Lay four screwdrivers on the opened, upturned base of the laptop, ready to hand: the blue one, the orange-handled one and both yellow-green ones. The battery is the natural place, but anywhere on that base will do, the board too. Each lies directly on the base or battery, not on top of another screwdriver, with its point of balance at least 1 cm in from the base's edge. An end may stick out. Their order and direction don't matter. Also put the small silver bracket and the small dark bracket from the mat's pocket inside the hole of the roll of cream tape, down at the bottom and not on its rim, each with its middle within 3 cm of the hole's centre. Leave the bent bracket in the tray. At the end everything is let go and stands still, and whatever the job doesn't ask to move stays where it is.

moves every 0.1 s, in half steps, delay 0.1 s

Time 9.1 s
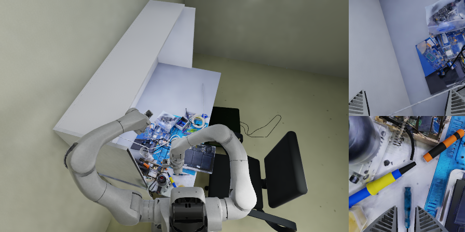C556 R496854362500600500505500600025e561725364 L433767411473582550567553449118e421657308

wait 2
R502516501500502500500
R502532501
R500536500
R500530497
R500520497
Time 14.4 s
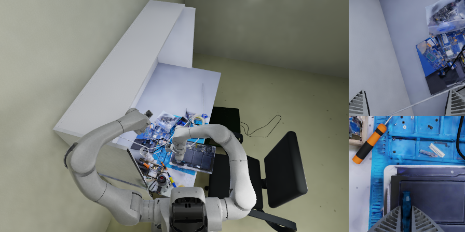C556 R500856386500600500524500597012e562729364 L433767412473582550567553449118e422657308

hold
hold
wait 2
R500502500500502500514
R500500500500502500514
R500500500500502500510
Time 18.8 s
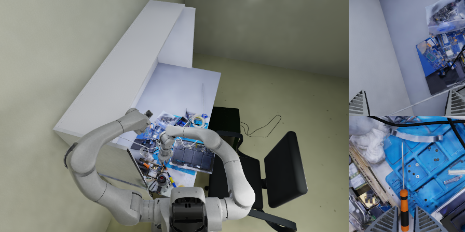C556 R471855381489599492582514555024e549743360 L433767412473582550567554449118e422657308

R480510520506496492500e440536473
R489516512504498495500e459540475
R498522503
R502520501
R500516500
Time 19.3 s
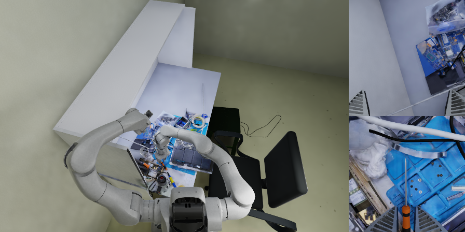C556 R467857384493600495582509556024e539749356 L433767412473582550567554449118e422657308

R500514500
R500510503
R505506504
R505504504501498498484
R505504504501498498484e496508495
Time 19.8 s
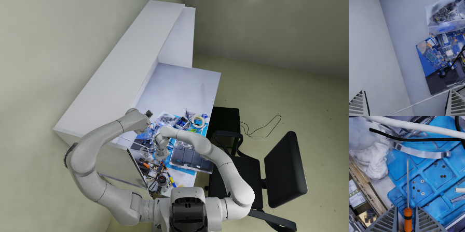C556 R466859384492600495582509556019e538751355 L433767412473582550567554449118e422657308

R505504504501498498494
R504504501
R503502502
R503502502
R503482502
R505464504
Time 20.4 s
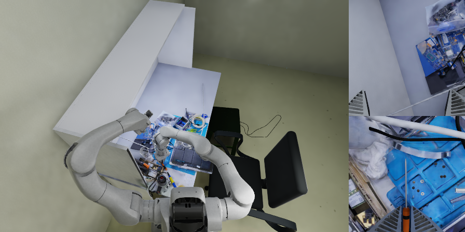C556 R467859384493600495582508557010e539750355 L433767412473582550567554449118e422657308

R517432508
R529410514
R521438518
R505472516
R496492505
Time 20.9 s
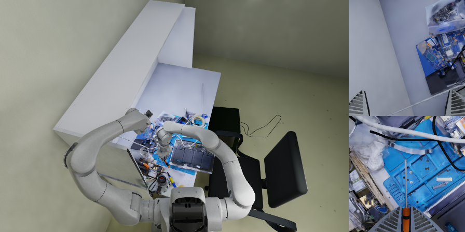C556 R472847385494600495581508558010e546743360 L433767412473582550567554449118e422657308

R496492502
R493492502
R493492502
R496496502
hold
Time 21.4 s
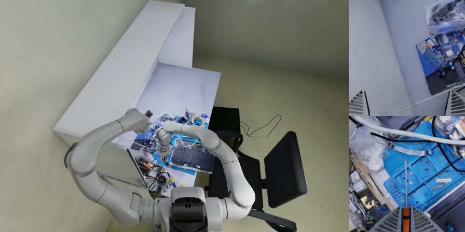C556 R472846385494600495581508557010e547742360 L433767412473582550567554449118e422657308

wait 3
R529502501498488499500
R559504504497476498500
R578506506496470495500
R578506503496470495500
R560506500497476498500e527484507
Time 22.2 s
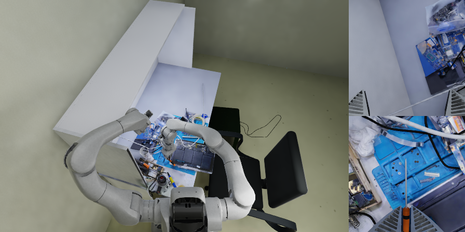C556 R482846387496600493572507569010e550742361 L433767412473582550567554449118e422657308

R562508496495476496500e528484509
R574504505498470496500
R563504502498476496500
R565508496496478495500
R572510496496472495500e535480506
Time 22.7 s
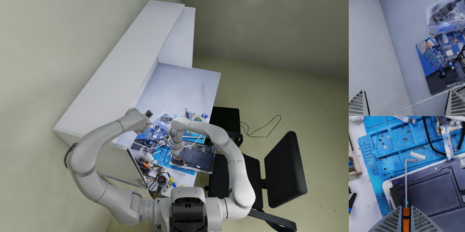C556 R497847388500600492555507583010e557740363 L433767412473582550567554449118e422657308

R565508493495476496500e532470507
R556502504498478496500
R557506507498478496500
R553508502498480496500
R538504503500486497500e518458503
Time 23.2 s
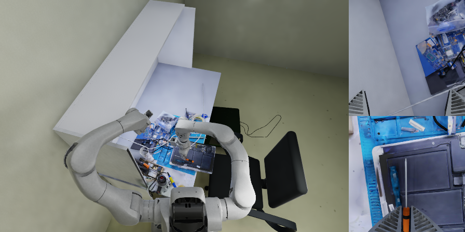C556 R511849388505599489536508593010e564735364 L433767412473582550567554449118e422657308

R526512502498490499500e506460502
R511512506500490500500
R511516506501490498500
R513518502501494498500
R513516500498496499500e494484501
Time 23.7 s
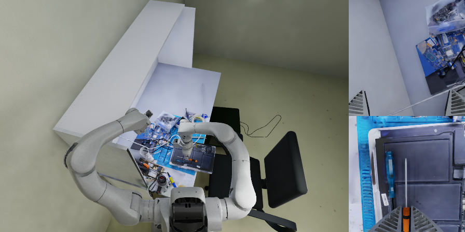C556 R516852388507599489529508595010e566730364 L433767412473582550567554449118e422657308

R514516498498496499500e492480501
R502506504500494500500
R506508502
R512512501501496498500
R510510500
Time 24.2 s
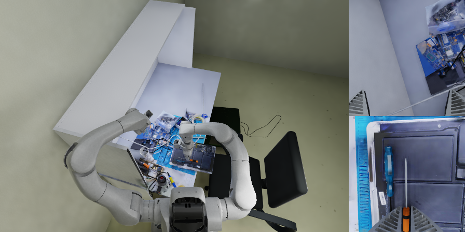C556 R517855388507599489526509596009e566728364 L433767412473582550567554449118e422657308

R510508500
R510506500
R510506500
R510506500
R510506500
R510506500
R510506500
R510506500
R510506500
R510506500
R510506500
R510506500
R510506500500498497517
R510506500500498497517
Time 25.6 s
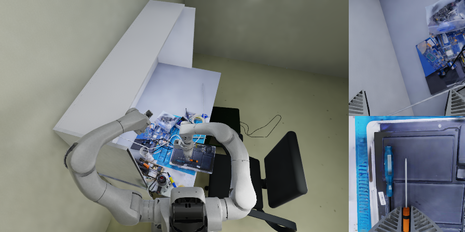C556 R518855388507599489525509596012e566728364 L433767412473582550567554449118e422657308

R507506500500500497511
R507504500
R506504499
R506502499
hold
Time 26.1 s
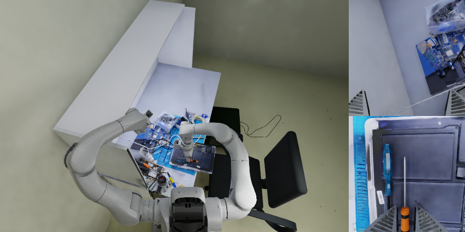C556 R518856388508599489525509596024e565728364 L433767412473582550567554449118e422657308

R496480502501490498489
R488460503502482497489
R471460509505472496494
R462470514505464496500
R453484513505460496500
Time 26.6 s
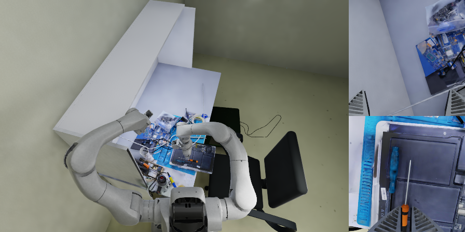C556 R516851389512599492511506599012e561724364 L433767412473582550567554449118e422657308

R449492515505460496500
R448496513505460496500
R446496515506460495500
R446496512506460495500
R446496512505460496500e464510491
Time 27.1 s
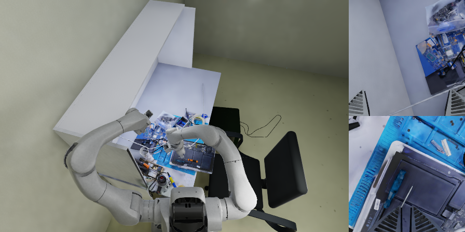C556 R505850393518598502477502597012e549721362 L433766412473582550567554449118e422657308

R448496513505460496500e473514493
R445502507502460497500
R445502504502460497500
R447500508505460496500
R449498512506460495500e480520493
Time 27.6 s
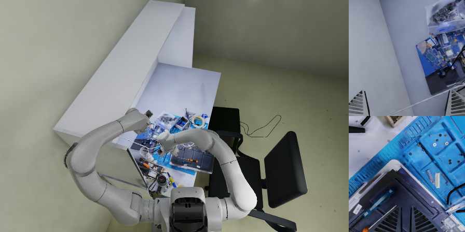C556 R493850396519597513445500583012e541723359 L433766412473582550567554449118e422657308

R449498512506460495500e486528495
R456514499502464497500
R461520499500468497500
R473516500500476497500
R482516497501484498500e504534501
